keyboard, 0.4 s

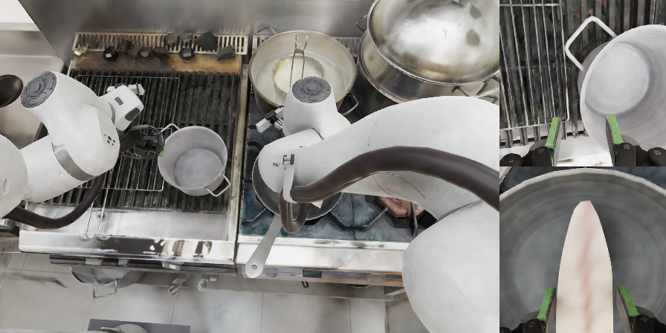R 90 841 387, 0 100 0, 75 1 66, 56. L -271 757 407, 21 96 18, 98 -20 -6, 42. Camera 928, -3 90 43, 100 3 0

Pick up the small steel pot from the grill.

R> f11 s1 x1 L> d7 f31 w7
